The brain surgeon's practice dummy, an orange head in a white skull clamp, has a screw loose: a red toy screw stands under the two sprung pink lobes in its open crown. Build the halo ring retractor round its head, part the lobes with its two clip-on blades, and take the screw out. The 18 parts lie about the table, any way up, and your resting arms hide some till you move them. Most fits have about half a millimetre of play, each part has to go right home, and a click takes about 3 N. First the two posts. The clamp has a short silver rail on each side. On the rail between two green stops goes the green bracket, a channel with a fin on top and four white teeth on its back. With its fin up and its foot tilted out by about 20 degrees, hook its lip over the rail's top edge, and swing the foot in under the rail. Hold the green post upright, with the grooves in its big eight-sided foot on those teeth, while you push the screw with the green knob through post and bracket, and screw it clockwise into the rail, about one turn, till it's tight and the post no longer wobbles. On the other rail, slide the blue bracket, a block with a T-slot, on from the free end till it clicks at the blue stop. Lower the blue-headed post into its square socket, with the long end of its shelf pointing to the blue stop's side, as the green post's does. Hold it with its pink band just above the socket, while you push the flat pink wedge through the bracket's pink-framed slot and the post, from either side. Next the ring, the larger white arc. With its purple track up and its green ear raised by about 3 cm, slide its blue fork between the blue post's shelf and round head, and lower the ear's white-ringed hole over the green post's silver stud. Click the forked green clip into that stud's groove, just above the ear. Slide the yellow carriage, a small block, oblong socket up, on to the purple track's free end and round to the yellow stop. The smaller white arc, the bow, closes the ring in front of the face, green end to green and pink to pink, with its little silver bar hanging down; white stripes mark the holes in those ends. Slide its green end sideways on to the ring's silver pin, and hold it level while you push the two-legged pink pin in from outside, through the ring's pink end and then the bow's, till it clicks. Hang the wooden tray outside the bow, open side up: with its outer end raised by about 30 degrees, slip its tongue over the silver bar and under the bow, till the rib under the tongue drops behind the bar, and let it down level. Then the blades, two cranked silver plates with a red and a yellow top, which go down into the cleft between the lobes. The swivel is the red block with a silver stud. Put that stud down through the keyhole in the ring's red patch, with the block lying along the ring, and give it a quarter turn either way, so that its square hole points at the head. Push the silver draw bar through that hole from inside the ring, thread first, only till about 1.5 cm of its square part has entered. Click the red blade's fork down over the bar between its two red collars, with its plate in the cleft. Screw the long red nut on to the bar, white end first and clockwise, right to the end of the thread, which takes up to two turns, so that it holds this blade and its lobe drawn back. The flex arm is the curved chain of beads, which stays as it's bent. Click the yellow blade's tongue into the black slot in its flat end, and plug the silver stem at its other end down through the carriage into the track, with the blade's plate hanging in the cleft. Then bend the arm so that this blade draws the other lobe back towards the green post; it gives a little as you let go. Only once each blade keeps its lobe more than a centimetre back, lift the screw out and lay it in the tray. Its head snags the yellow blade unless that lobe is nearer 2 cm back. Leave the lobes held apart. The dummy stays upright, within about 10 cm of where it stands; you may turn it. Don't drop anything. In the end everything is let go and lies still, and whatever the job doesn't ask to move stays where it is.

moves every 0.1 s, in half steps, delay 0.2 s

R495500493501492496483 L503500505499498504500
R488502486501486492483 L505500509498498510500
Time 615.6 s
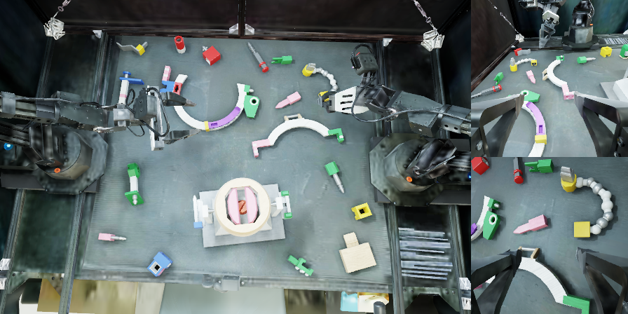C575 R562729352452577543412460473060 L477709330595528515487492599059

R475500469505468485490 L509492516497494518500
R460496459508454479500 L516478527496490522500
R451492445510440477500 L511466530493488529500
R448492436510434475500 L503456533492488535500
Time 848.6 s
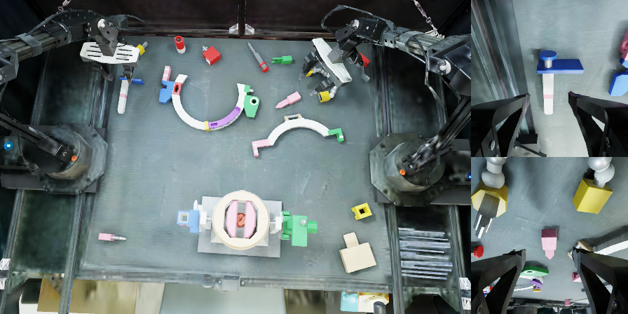C575 R550740368455586474451501587050 L417739371499599488400501509045

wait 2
L500506500
L498510498
L498514498
L498516498
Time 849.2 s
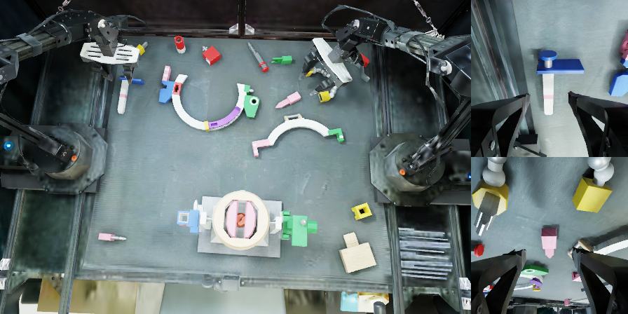C575 R550739368455586474451500587050 L417740371499599488400500509045

L498516498
L499518496
L498516498
L498518498
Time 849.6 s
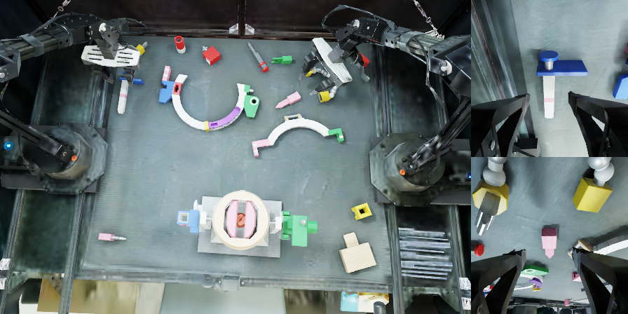C575 R550739368455586475451500587050 L417742370499599488400500509045

L498516498
L500512498
L500514498
L498516498
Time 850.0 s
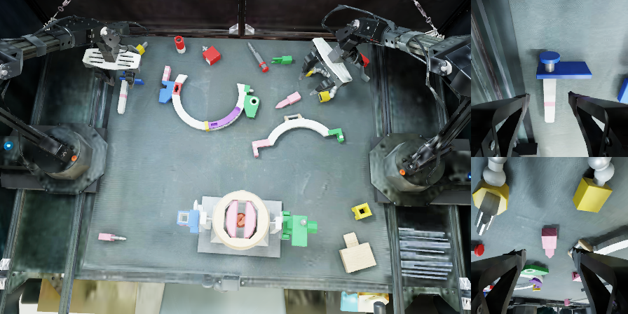C575 R550739368455586475451500587050 L416745370499599488400500509045

L498518498
L500512498
L500514498
L500514498
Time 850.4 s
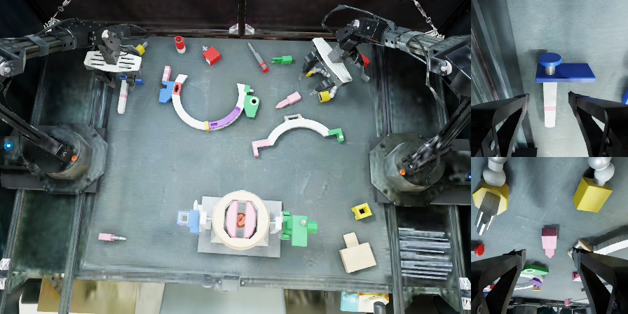C575 R550739368455586475451500587050 L416748370499599488400500509045

L501518496
L500514498
L500508498
hold
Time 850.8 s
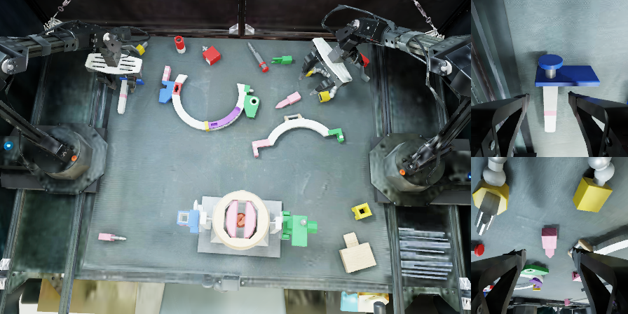C575 R550739368455586475451500587050 L416751369499599488400500509045

hold
hold
hold
L502500500500502500460
L502500500500502500460
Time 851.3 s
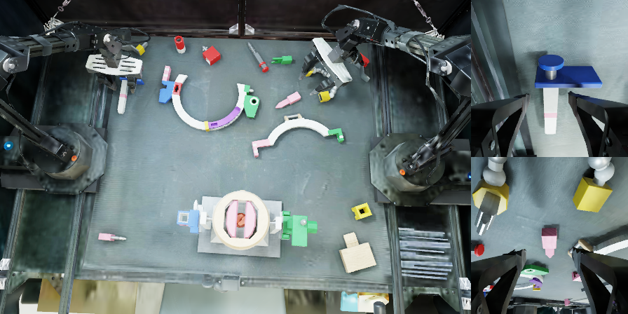C575 R550739368455586475451500587050 L416751369499599488400500509045

L502500500500502500468
L502500500500500500485
L502498500502500500485
L502498500502500500485
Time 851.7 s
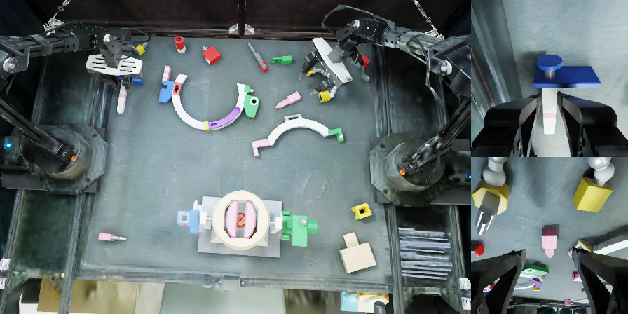C575 R550739368455586475451500587050 L416751369499599488400500509016

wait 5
R498504498
R497510495
R495516495
R493520493
R493522493
R495524491
R496526489
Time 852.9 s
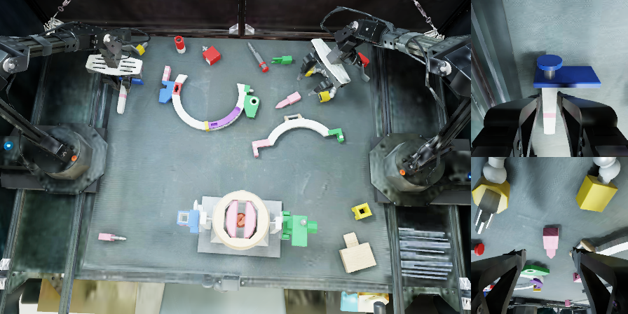C575 R548740367455586476451499587050 L416751369499599488400500509016

R495526491
R495528491
R497524491
R497524493
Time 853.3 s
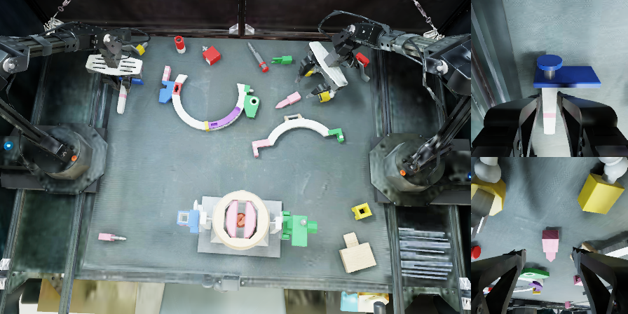C575 R547743367455586476451499587050 L416751369499599488400500509016

R497524491
R495526491
R495524491
R495524491
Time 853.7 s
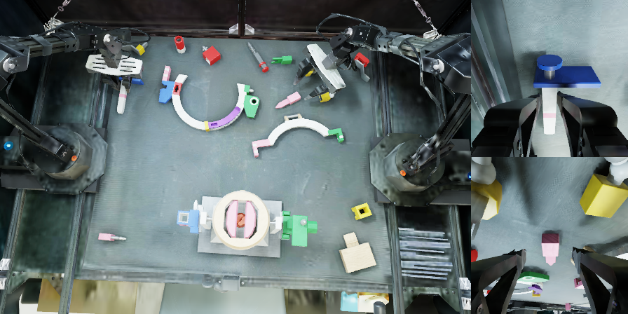C575 R547745366455586476451499587050 L416751369499599488400500509016

R497524491
R497526491
R497524493
R499520494
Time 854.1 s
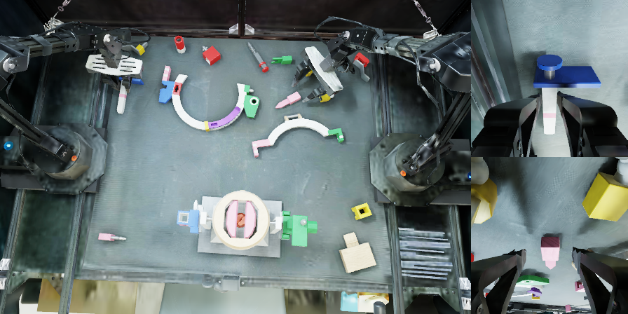C575 R545747365455586476451499587050 L416751369499599488400500509016

R501514494
R503512494
R503512494
R503512494
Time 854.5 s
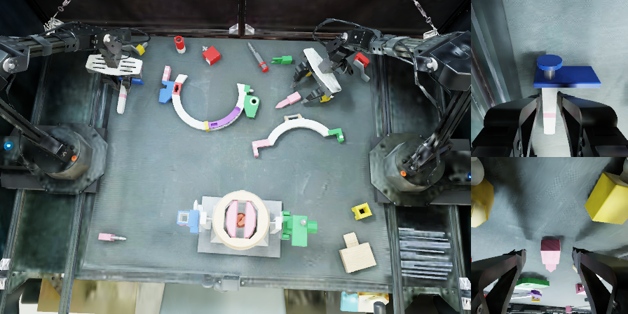C575 R545748365455586476451499587050 L416751369499599488400500509016

R503512494
R503510494
R503506496
hold
hold
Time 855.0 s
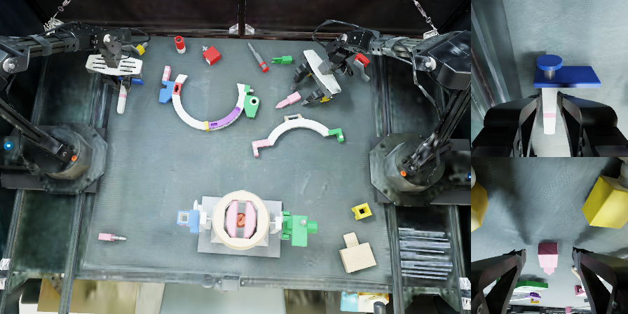C575 R545749365455586475451500587050 L416751369499599488400500509016

hold
R500502500498500500460
R500500500498500500460
R500500502498500500463
R499498504500500500479
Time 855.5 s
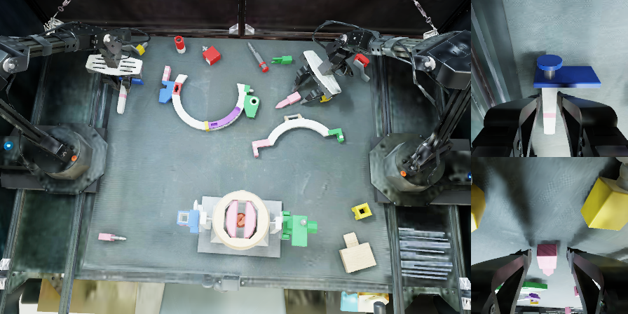C575 R545750364455586474451501587022 L416751369499599488400500509016

R499498504500500500479
R499498504500500500479
R499498504
R499498504
R499498504
R499498506
R499498506
R499498506
R499498506
R499498506
R499498506
R499498506
R499498506
R499498506
hold
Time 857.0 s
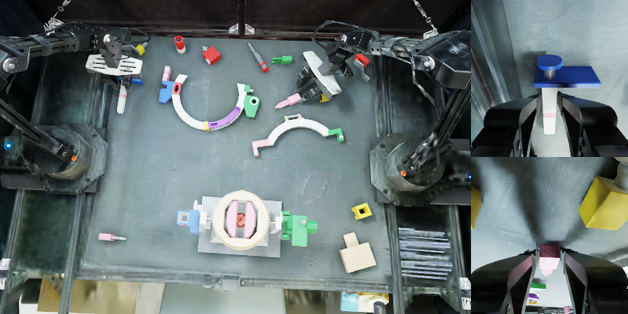C575 R545750364456586473450501587022 L416751369499599488400500509016

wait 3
L500494500
L500490500
L501458504
L503426509
R500496498 L520414499513514506490
R500492500 L538420490524526512490
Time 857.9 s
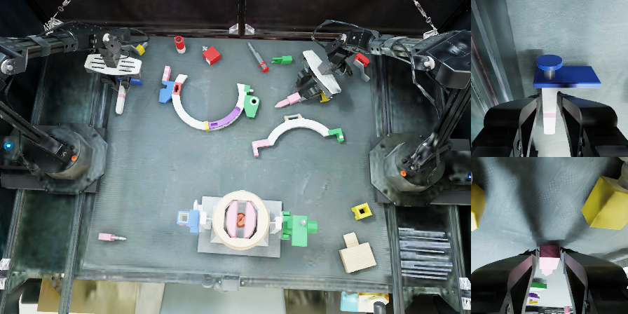C575 R545750364455586474450501587022 L415747368498599487400500509016

R511464506 L564432472538544517490
R522440514 L575440462548552516490
R514424515504496511490 L581440453556556507490
R498424510505492519490 L580442447557558500490
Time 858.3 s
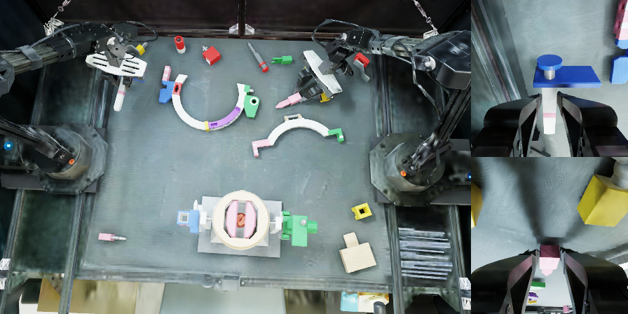C575 R546748364456586472450503587022 L422737365489599502403489524016

R455422490509482540490 L581440443555558489490
R421420476513474555490 L583438439554556483490
R406414470518474564490 L583432429547556472490
R402412465519474566490 L585430419545556465490
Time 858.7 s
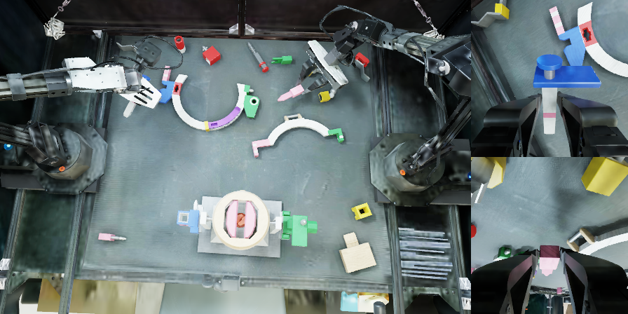C575 R544736364446579471444492582022 L435727355497593536415478549016

R398418456521474565490 L579428408538556458490
R395428448522474563490 L574428397532558455490
R386448430525470557490 L566424385523558451490
R381468415523466553490 L557424378517558450490
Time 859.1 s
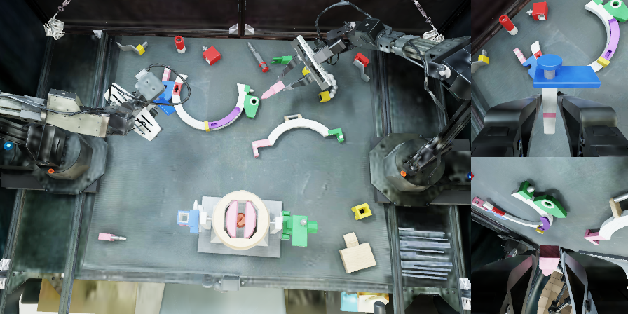C575 R525721359422554469441455567022 L451714337536576554432482571016

R378480404524468551490 L560430374513556449490
R379482400524470551490 L564434373512552451490
R384482397526474551490 L569446368512550455490
R388484394528478551490 L570456364511548459490
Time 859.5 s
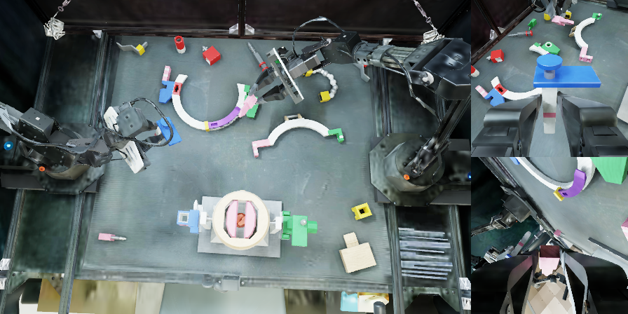C575 R508718346416537460447431549022 L459703318568559543451493587016

R395488389528482549490 L559468354508550465490
R400494382528486549490 L548474348505552468490
R409500377528490547490 L531478351501548472490
R416504372529492545490 L518482359500544478490
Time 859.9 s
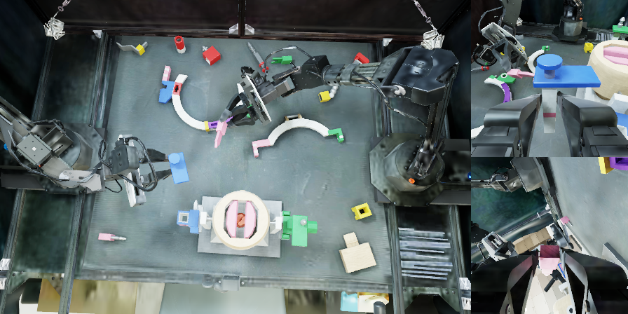C575 R489718327413519454465411528022 L469697294589540522477499597016

R431508379528496539490 L509482390499534484490
R444508389526498537490 L506482418498526487490
R461506418520502528490 L506482454500514490490
R473500443513502520490 L506482475499506492490
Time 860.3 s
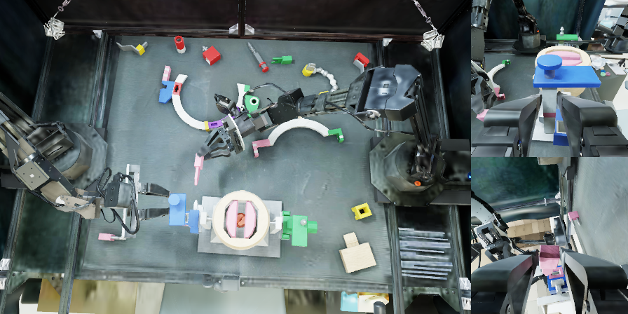C575 R476721306413506452488401509022 L471697274595530499500501600016

R484494473506502511490 L505484483499504496490
R492492488503500507490 L506484489
R496490497 L506484489
R499488496503500505490 L508482491
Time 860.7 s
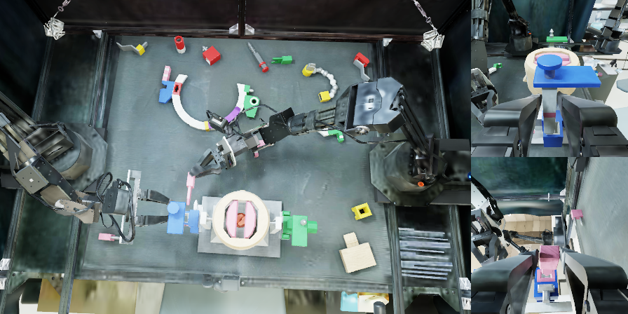C575 R472723297412502452497400502022 L471697271596529495505501600016

R499490496 L508482491
R499490496 L507482493
R499490494 L506484491
R499490494 L505484493
R499490494 L507484493
R499488494 L507484493
R499488494 L507484493
R501488496 L505484493
R499488494 L505484493
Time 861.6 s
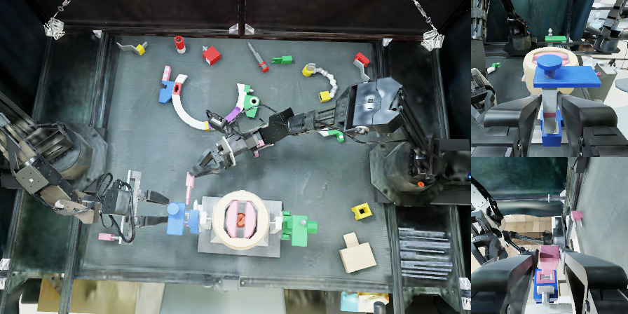C575 R472723297412502453497400502022 L471697270596529495505502600016

R499488494 L505486495
R501488496 L505486495
R501488496 L505486495
R499488494 L505488495
R499490494 L505488495
R501490496 L505490497
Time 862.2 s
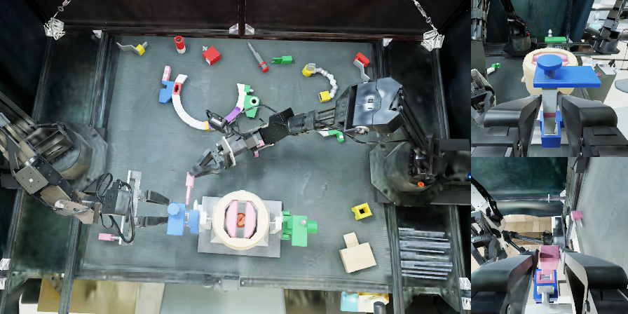C575 R472723297412502453497400502022 L471696270596528494505502600016

R499488494 L503492496
R499490494 L503494496
R501488496 L503494496
R501488496 L503494496
R499488494 L503494496
R499488494 L503494496
R501488496 L503494496
R501488496 L503496496
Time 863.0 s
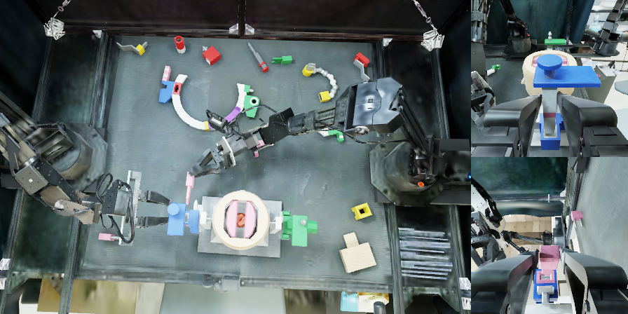C575 R472723297412502453497400502022 L472695270596528494505502600016

R501490496
R499490494
R501490496
R501488494 L500506500
R501490494 L500512500
R501490496 L498518500
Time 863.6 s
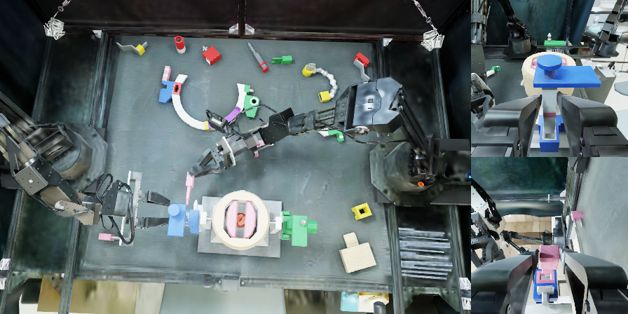C575 R472723297412502453497400502022 L472695269596527494505502600016

R499490494 L498518502
R501490496 L495514503
R501488496 L493514505
R501488494 L493512505
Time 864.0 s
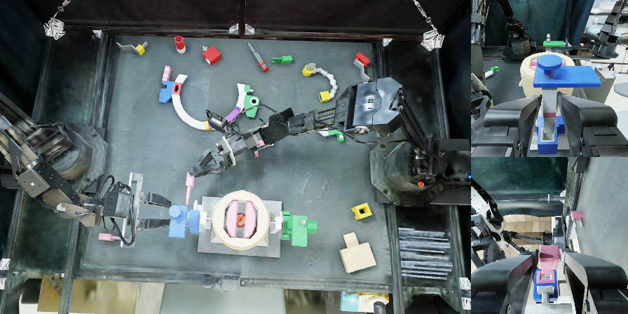C575 R472723297412502453497400502022 L473695269596526494505502600016

R499490494 L493512503
R499490494 L495512505
R501488496 L495512505
R501488496 L495512505
R501488496 L495512505
R501490494 L495512505
R501488496 L495510503
R501490496 L498506502
R501490496 L498504502
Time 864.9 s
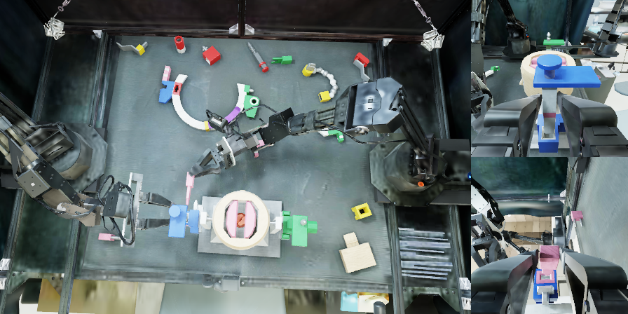C575 R472723297412502453497400501022 L472696269596527494505502600016

R499490494
R501490496
R501490496
R501490496
R501490496
R501490496
R501490496
R500490498
R500492498
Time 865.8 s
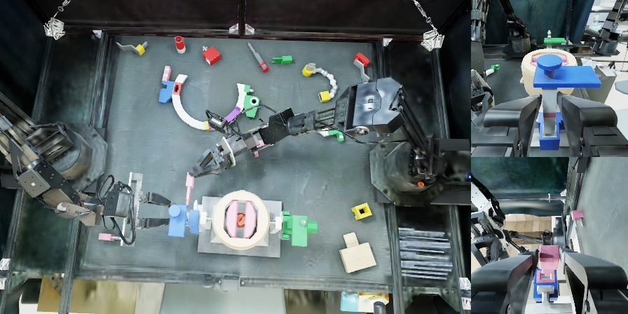C575 R472723297412501453498400501022 L472697269596527494505502600016

R498492500
R500494500
R500496500
R500496500
R500496500
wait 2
L500502500
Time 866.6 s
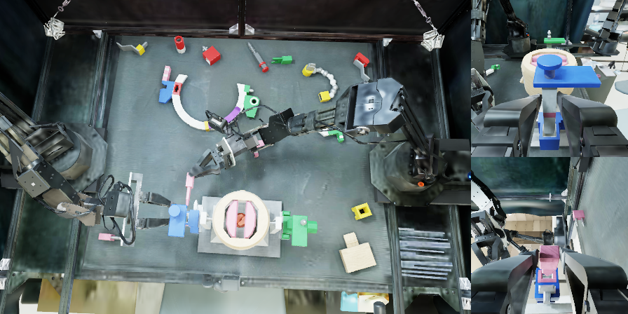C575 R472722296412501453498400501022 L472697269596527494505502600016

L500508500
L500510500
L500514500
L500520498
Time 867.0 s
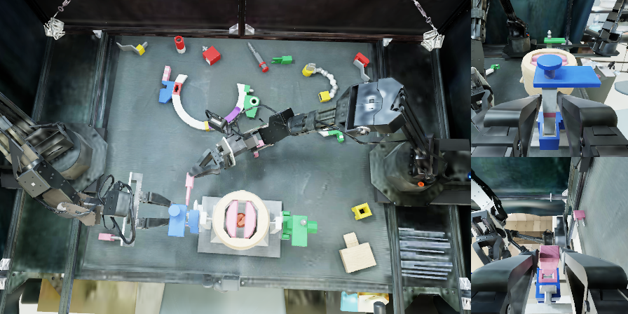C575 R472722296412501453499400501022 L472698269596527494505503600016

L500520498
L500520498
L500522498
L500524500
